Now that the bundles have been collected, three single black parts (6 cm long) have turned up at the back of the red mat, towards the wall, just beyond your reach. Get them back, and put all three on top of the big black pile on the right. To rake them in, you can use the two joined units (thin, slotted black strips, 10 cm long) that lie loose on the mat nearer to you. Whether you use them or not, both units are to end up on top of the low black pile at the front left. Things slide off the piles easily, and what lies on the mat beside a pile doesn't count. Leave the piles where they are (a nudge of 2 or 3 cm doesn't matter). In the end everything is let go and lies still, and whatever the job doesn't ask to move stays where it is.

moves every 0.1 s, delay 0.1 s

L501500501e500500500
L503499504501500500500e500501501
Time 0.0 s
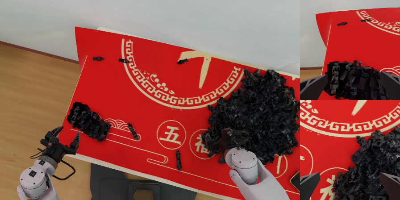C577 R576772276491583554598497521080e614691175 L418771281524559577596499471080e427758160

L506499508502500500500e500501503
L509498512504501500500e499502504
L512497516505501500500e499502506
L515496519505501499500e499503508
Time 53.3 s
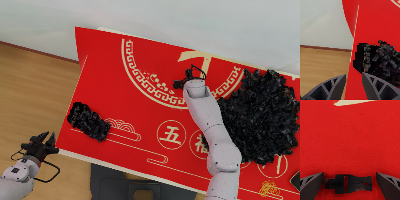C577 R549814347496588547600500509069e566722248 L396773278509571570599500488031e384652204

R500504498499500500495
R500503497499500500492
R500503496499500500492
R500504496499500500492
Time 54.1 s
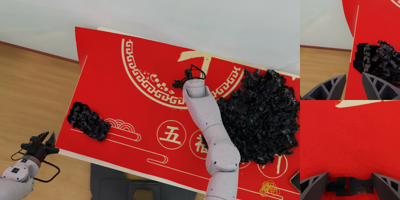C577 R548814348496588548600500509057e565723248 L396773278509571570599500488031e384652204

R501504497499500500506
R501499497
R502494497
R501487496
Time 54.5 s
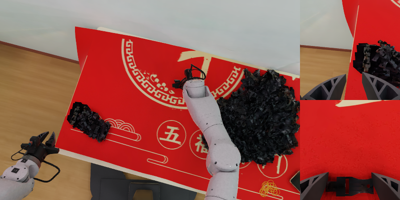C577 R548814347496588547600500509057e566722248 L396773278509571570599500488031e384652204

R501480498
R500481499
R500485499
R500492499
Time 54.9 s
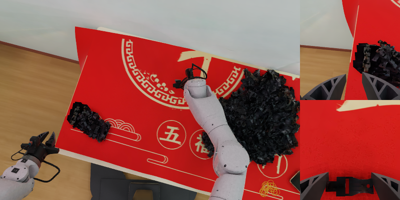C577 R548808345496588547600500509057e571720247 L396773278509571570599500488031e384652204

R501496501
R501498501
R500498501
R500498501
R500498501
R500498501
R500498501
R500498501
hold
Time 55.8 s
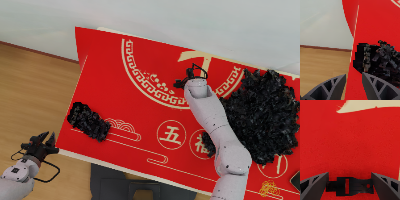C577 R549807345496588547600500509057e573719246 L396773278509571570599500488031e384652204

hold
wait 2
R506491495500502500500
R511482491
R524471482500505500500
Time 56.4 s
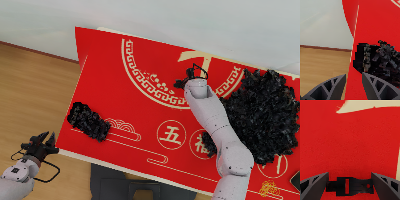C577 R550805344496588546600500507057e576718244 L396773278509571570599500488031e384652204

R533465474500508500500
R545470465501510500500
R551478458501511500500
R556490453500512500500
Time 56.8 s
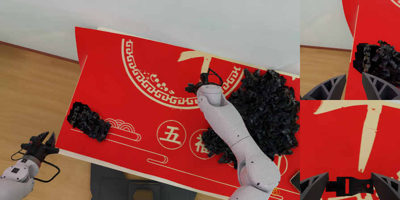C577 R564792332502588547600500495057e593713233 L396773278509571570599500488031e384652204

R556496453500513500500
R557499452499514500500
R556499452499514500500
R553501455500512499500
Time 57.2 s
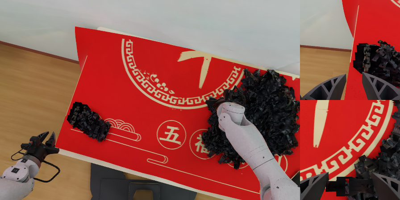C577 R587790313511588545597501475057e607709215 L396773278509571570599500488031e384652204

R549503458500510499500
R539513465499507500500
R532522472499504500500
R522523479
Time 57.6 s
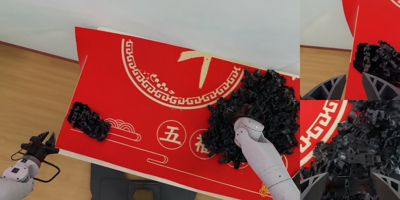C577 R605792299516588544593501464057e613704201 L396773278509571570599500488031e384652204

R517519485
R508515492
R504513495
R501508497500500499514
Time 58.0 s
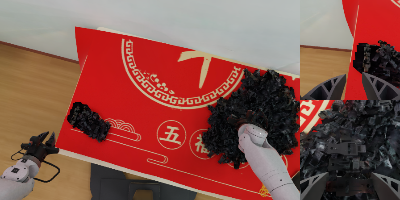C577 R610799294517588544593501463057e613704199 L396773278509571570599500488031e384652204

R500504498500499500509
R500502498
R501502497
R501502497
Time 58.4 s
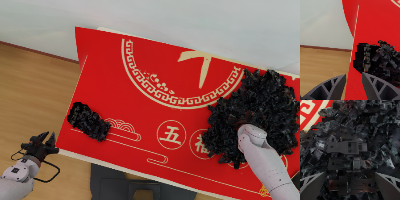C577 R610800294517588544593501463066e613704199 L396773278509571570599500488031e384652204

R501502498
R501502498
R501502498
R500502498
R500502498
R500502498
R500502498
R500502498
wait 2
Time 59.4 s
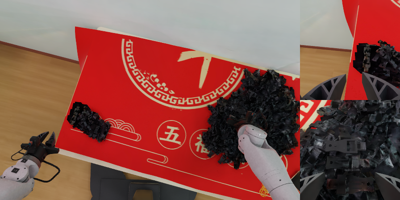C577 R610800294517588544593501463066e614703198 L396773278509571570599500488031e384652204

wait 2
R499489497
R498477495
R496459490
R494448484
R493450482
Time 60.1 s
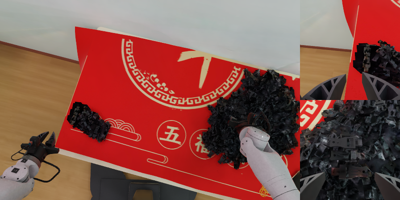C577 R608790289517589543593500463066e615700193 L396773278509571570599500488031e384652204

R493456483
R494469487
R497478492
R498489496
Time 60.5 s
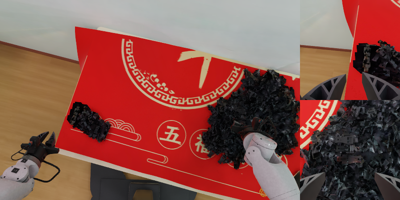C577 R606775282517588543593500463066e615694183 L396773278509571570599500488031e384652204

R500494500
R500498501
R501498501
R501498501
R500498501
R500498501
R501498501
R501498501
R501498501
R500498501
R500498501
R500498501
R500498501
R500498501
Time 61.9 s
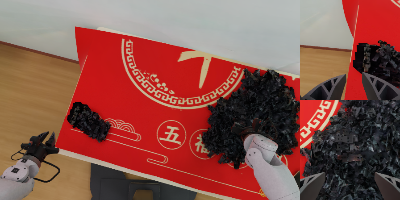C577 R605773282517588544593500463066e615693182 L396773278509571570599500488031e384652204

hold
hold
hold
hold
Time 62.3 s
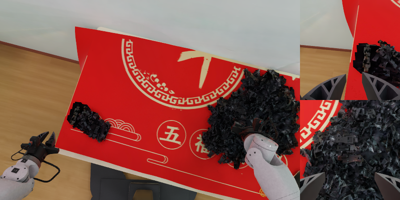C577 R605773282517588544593500463066e615693182 L396773278509571570599500488031e384652204

hold
hold
hold
hold
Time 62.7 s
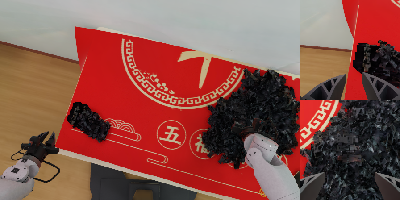C577 R605773282517588544593500463066e615693182 L396773278509571570599500488031e384652204

hold
hold
hold
hold
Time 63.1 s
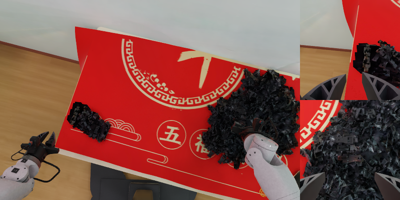C577 R605773282517588544593500463066e615693182 L396773278509571570599500488031e384652204

done
